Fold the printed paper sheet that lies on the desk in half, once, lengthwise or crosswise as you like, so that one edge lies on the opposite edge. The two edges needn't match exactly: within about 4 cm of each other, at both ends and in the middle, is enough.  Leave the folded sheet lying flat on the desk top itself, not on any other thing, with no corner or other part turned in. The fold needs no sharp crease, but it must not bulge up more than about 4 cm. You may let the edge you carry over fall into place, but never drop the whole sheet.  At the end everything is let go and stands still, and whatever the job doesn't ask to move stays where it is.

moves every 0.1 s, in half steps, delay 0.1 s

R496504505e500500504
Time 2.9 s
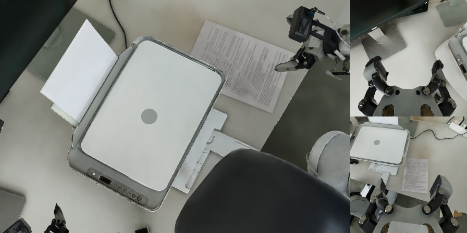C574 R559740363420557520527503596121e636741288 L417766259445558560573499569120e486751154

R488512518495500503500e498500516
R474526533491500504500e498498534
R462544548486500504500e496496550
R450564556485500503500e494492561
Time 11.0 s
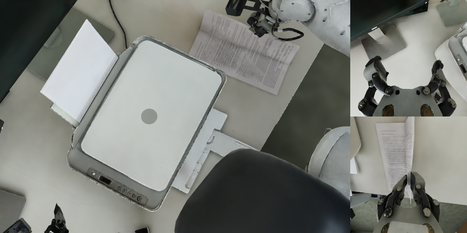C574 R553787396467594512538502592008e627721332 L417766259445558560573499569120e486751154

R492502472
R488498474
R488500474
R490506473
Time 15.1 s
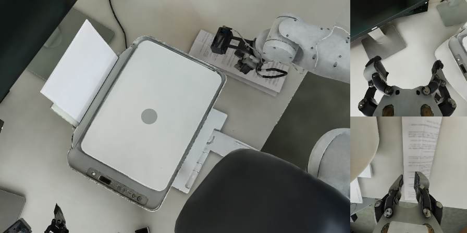C574 R544796374467594512538501593031e631722327 L417766259445558560573499569120e486751154

R504480502
R506476506
R505472508
R507472507
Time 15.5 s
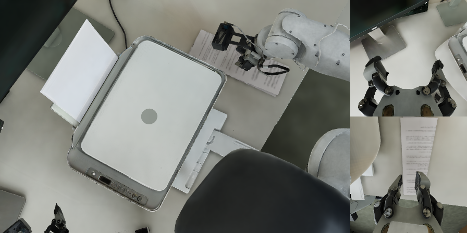C574 R545792375467594512538501593034e631722327 L417766259445558560573499569120e486751154

R507472507
R507474507
R505472508
R504472507e505482504
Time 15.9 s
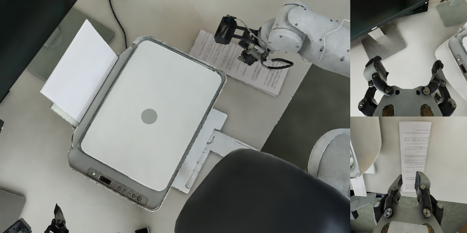C574 R546786377467594512538501593034e632721327 L417766259445558560573499569120e486751154

R503482505e504478507
R504494502
hold
hold
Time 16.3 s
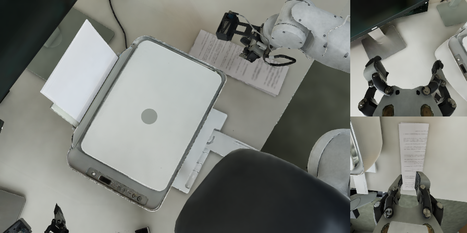C574 R546784378467594512538501592034e632720327 L417766259445558560573499569120e486751154

hold
hold
hold
hold
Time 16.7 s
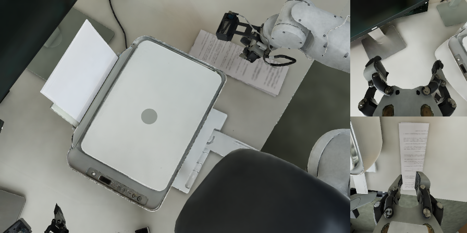C574 R547784378467594512538501593034e632719327 L417766259445558560573499569120e486751154

hold
hold
hold
hold
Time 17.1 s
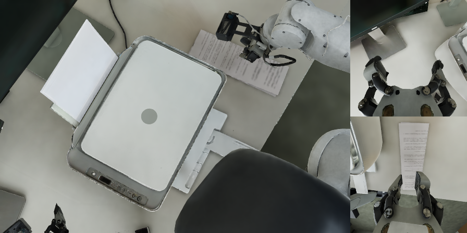C574 R546784378467594512538501593034e632719327 L417766259445558560573499569120e486751154

hold
hold
hold
hold
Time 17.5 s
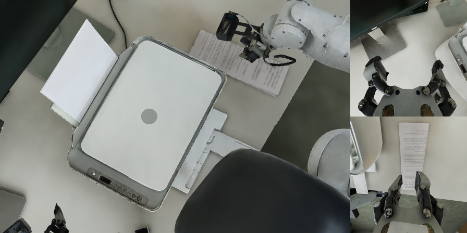C574 R546784378467594512538501593034e632719327 L417766259445558560573499569120e486751154

hold
hold
hold
hold
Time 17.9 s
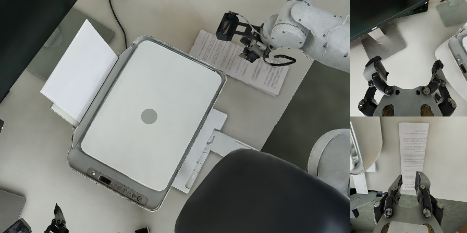C574 R546784378467594512538501593034e632719327 L417766259445558560573499569120e486751154

done
